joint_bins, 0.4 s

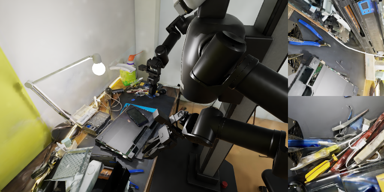R joints -71 -65 112 -122 -144 -1 -59, 284 -236 31, 1 -1 -100, -38 -93 0, 16. L joints 66 23 -3 -149 31 23 50, 190 303 100, 63 35 -69, 36 -92 -14, 22. Camera 85 662 717, 23 -76 -61, -96 -29 0

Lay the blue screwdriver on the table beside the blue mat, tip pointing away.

125 145 131 128 141 148 123 0 128 128 128 128 128 128 128 63
